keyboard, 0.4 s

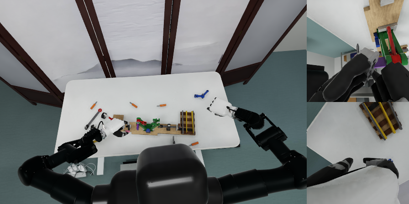R 332 925 421, 2 100 7, -76 -3 65, 18, tips -18 142 184, -14 178 189, -25 143 149, -46 148 144, -68 151 138. L -146 1014 343, 75 62 -21, 34 -10 94, 10, tips 45 124 189, 46 177 195, 49 130 149, 69 135 140, 89 138 130. Camera 1143, 0 88 47, 100 0 0

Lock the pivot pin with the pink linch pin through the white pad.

R> z6 L> d17 r24 w16 k4 q3 l15 x10
